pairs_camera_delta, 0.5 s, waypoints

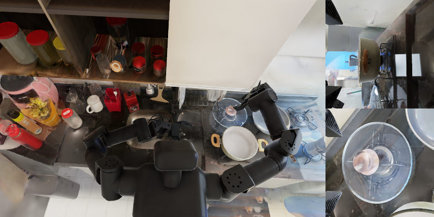R 491 -28 1232, -30 24 92, -67 64 -38, 93. L 190 169 1122, 93 28 25, 12 -86 50, 103. Camera 1271, 2 -49 -87

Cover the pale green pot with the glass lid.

R: position x=-3 y=+10 z=+33 rotation rx=+0.1 ry=+0.0 rz=-0.1 grip=-1
